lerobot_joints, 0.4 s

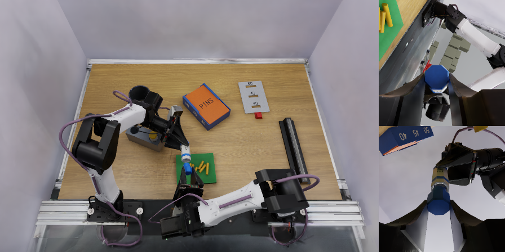R joints 101 106 67 -49 68 -69, 105 33 159, 90 19 -39, -4 93 36, 30. L joints -21 105 63 -41 73 -25, 214 44 146, -31 -90 -30, 18 -37 91, 30. Camera -172 17 979, 49 1 -87, 0 -100 -1
{"right_j1.pos": 101.1, "right_j2.pos": 105.7, "right_j3.pos": 66.7, "right_j4.pos": -49.2, "right_j5.pos": 67.6, "right_j6.pos": -69.1, "right_grip.pos": 35, "left_j1.pos": -21.0, "left_j2.pos": 104.5, "left_j3.pos": 63.3, "left_j4.pos": -40.8, "left_j5.pos": 72.6, "left_j6.pos": -24.8, "left_grip.pos": 35}

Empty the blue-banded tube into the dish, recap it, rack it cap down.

{"right_j1.pos": 100.2, "right_j2.pos": 105.3, "right_j3.pos": 65.9, "right_j4.pos": -46.7, "right_j5.pos": 67.8, "right_j6.pos": -71.3, "right_grip.pos": 0, "left_j1.pos": -20.9, "left_j2.pos": 104.7, "left_j3.pos": 62.3, "left_j4.pos": -38.9, "left_j5.pos": 72.9, "left_j6.pos": -26.4, "left_grip.pos": 0}
